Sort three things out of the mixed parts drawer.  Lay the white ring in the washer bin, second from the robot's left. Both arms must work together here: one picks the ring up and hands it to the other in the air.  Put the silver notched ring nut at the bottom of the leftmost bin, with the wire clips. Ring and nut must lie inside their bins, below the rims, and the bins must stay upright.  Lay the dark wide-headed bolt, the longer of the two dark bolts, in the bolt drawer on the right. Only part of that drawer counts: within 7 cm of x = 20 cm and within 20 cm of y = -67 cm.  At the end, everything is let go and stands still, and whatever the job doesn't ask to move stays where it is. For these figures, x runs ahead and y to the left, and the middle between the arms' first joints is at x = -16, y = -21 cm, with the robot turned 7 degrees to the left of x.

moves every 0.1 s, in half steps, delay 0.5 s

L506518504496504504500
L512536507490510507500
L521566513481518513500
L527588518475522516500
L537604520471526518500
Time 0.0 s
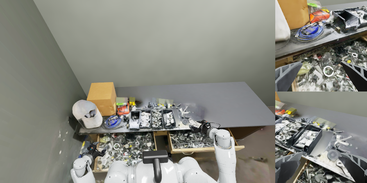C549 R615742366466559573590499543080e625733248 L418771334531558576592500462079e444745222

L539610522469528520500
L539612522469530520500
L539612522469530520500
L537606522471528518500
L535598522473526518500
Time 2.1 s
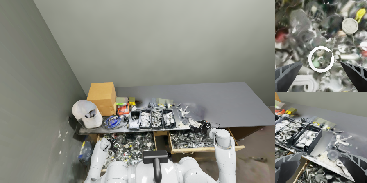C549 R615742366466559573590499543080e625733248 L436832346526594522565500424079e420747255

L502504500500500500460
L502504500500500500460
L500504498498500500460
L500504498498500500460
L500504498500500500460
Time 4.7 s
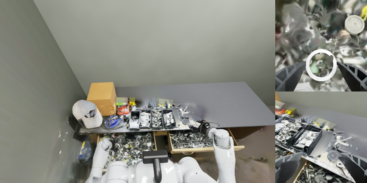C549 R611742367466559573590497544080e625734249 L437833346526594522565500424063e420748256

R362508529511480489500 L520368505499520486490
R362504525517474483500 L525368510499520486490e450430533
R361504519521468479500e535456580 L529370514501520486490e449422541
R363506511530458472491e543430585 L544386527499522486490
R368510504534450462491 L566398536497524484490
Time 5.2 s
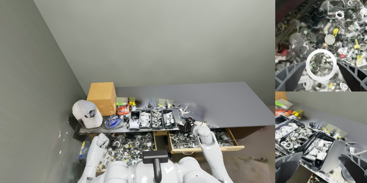C549 R582744375463556574585487552080e627734258 L442804344541590513552489415063e411738257

R382510497537446460485 L581418555499524484490
R392504493539444460489 L590434568499522484490e511492615
R409504488539444458485 L599452574499520484490e520488622
R415502485539444460490 L597462578499518488490
R421502485538446462486 L601466577497518486490
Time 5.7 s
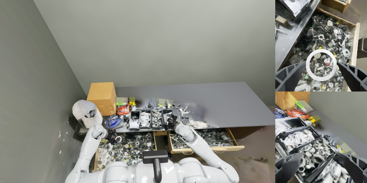C549 R552746380454549574565462566074e632729275 L452777347554584503535480409063e404726268

R421502485538446462490 L601466577497520486490
R423502485538446462487 L594468572499518488490
R427500487538448464491 L588470568499516488490
R442500490530462472491 L565476552499512492490
R456498493521472481495 L544484539498508496490
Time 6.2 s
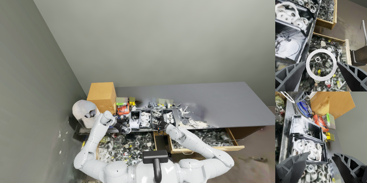C549 R525748376435546561502421561049e631726292 L478763365566574489513474404063e410725297

R476498494511484491500 L519490519
R494498502 L506496506
L498496502
L498496502
L498496502
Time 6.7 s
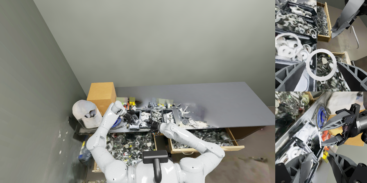C549 R509749373427550547459413529033e625728303 L498757379571567479498471404063e423721318

hold
hold
hold
hold
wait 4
R490510505500502500494
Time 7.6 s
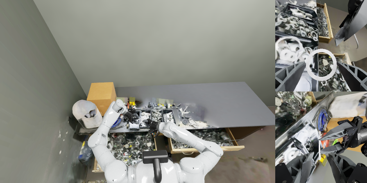C549 R509749373427550547458413527033e623728305 L498757380571567478498471404063e424719320

R481520511500502500494
R477524513498500500492
R477522515500500502495
R477516515500500502495
R479516513
R487508509
R494502504
R498500502500500500480
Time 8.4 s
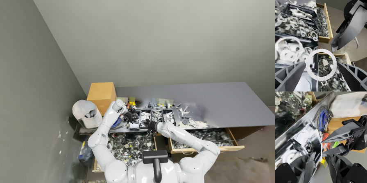C549 R505753376427550547458413527023e620731307 L498756380571567478498471404063e424719320

R500500500500500500480
R502500500500500500492
hold
hold
hold
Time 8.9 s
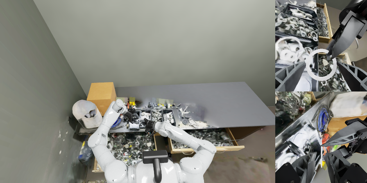C549 R502755377427550546458413527009e617733309 L498756380571567478498471404063e424719320

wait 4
L500500500500500500514
L500500500500500500510
L498498500500500500514
L496496502500500500506e490474501
L482482505e486462501
L461474512
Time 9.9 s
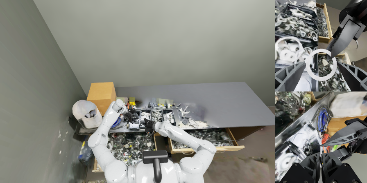C549 R502755377427550546458413527002e617733309 L498756380571567478498471404063e424718321

L428476495508490506500
L399488478513480513500
R513510511496506494500 L387508453519474519490
R527522522493512490500 L394524437523472521490e409472360
R548532539489520485500 L396532429521472519488e425464351
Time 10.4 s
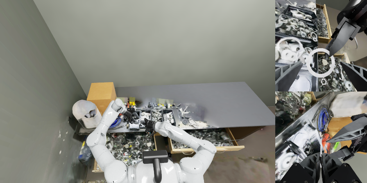C549 R502755377427550546458413527002e618733309 L495753381571567478497471404077e419714316

R563544550485526481500 L400534430519474519493
R553542543489522483500 L427528443513482515493
R536534530493514490500 L453520457509488511500
R519532517494508494500 L483512477504494506500
R511532513496506496500 L499506488
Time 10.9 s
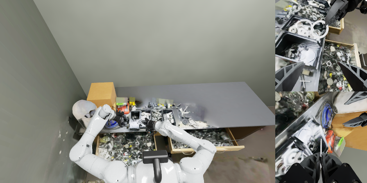C549 R508760381435558549455418535002e617733310 L466754372562578508525490404066e403707294

R504532504 L506504496
R500534502 L504502496
R498522500500500500531 L504502496
R498508498500500500531 L504502496
R498498500502500502522 L504502496
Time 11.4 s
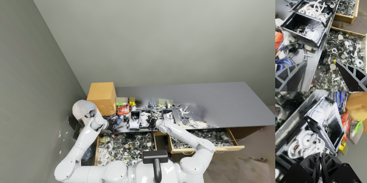C549 R516769388447567552452426546002e616732311 L454758364553582521536501407059e397700275

R498498500502500502505 L504502496
L504502498
L502502498
hold
hold
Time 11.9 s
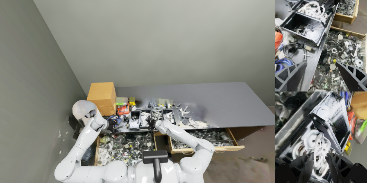C549 R517774388447567552452426547031e616734310 L454758364553582521536501407059e397700275

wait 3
R508484493
R517466483
R516458467498492496500
R511458455497484492500
R486478435497466486500
R463498421495452480500
R450512411491444477500
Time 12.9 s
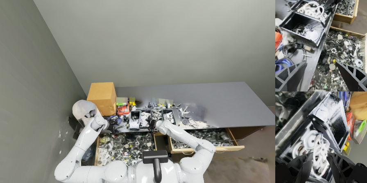C549 R518772387447567552453425547031e617733310 L455758364553582520535500406059e397700275

R444510410491442477500
R439520412491444477500
R433528414491444477500e430518554
R423546419491444477500e414522557
R413558424493446480500
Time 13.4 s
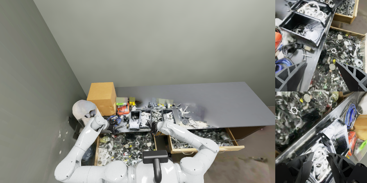C549 R514768369444577530430436531031e617729312 L455758364553582520535500406059e397700275

R410572436493454482500
R409580446493460484500
R413588456495464484500
R412590462495468486500e384504525
R412592464495470488500e379502516
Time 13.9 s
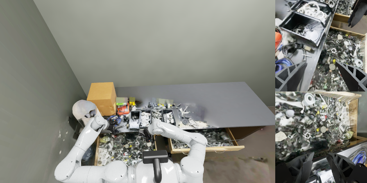C549 R497778347454589498411454495031e601732324 L455758364553582520535500406059e397700275

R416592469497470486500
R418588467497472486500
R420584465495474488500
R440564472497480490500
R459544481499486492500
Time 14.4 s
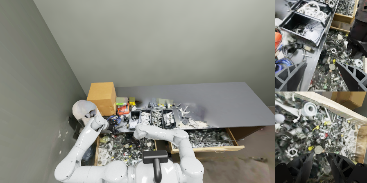C549 R477797337467593482411463472031e576736330 L455758364553582520535500406059e397700275

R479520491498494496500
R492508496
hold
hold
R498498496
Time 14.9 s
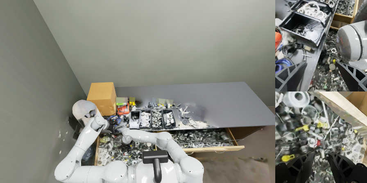C549 R460816331481595474416471454031e548737327 L455758364553582520535500406059e397700275

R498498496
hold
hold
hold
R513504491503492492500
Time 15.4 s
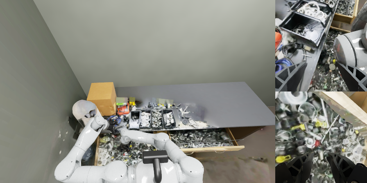C549 R458818330483595473417471453031e543736325 L455758364553582520535500406059e397700275

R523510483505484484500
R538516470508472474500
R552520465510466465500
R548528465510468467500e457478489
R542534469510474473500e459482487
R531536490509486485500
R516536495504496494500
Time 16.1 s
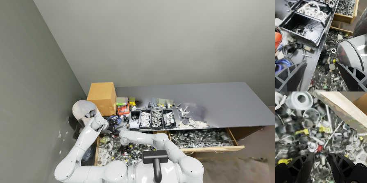C549 R462820327493596474419479445031e541736324 L455758364553582520535500406059e397700275

R508532495
R504526492
R502514496e496496500
R502506498e496492504
R502500506502500500469
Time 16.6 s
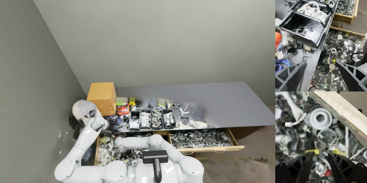C549 R472828320518597482430501429031e532733321 L455758364553582520535500406059e397700275

R500500504500500500469
R500500502500500500482
R500500504500500500492
R500500502500500500492
R500500502500500500492
